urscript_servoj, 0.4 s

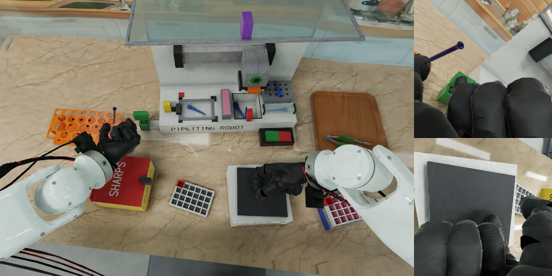R joints -68 -40 47 -103 0 22 55, 326 -107 108, -59 69 -41, -59 -2 81, 36, tips -33 -111 188, -14 -162 203, -24 -119 108, -11 -113 98, 0 -120 88. L joints 77 -25 -39 -109 157 -13 -6, 476 270 129, 85 49 -20, 44 -86 -26, 37, tips -48 129 201, -38 169 196, -32 128 106, -16 126 95, -5 130 83. Camera 164 13 777, 41 3 -91, 9 -100 1
servoj([-1.1834, -0.6905, 0.8284, -1.7900, -0.0078, 0.3801, 0.9585]) # right
rq_move(156) # right
set_thumb([-0.033, -0.111, 0.188]) # right
set_index([-0.014, -0.162, 0.203]) # right
set_middle([-0.024, -0.119, 0.108]) # right
set_ring([-0.011, -0.113, 0.098]) # right
set_little([0.000, -0.120, 0.088]) # right
servoj([1.3518, -0.4304, -0.6763, -1.9040, 2.7348, -0.2199, -0.1013]) # left
rq_move(152) # left
set_thumb([-0.048, 0.129, 0.201]) # left
set_index([-0.038, 0.169, 0.196]) # left
set_middle([-0.032, 0.128, 0.106]) # left
set_ring([-0.016, 0.126, 0.095]) # left
set_little([-0.005, 0.130, 0.083]) # left

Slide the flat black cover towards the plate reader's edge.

servoj([-1.2087, -0.6167, 0.8621, -1.7538, 0.0266, 0.3005, 0.9733]) # right
rq_move(157) # right
rq_move(154) # left
set_index([-0.038, 0.170, 0.196]) # left
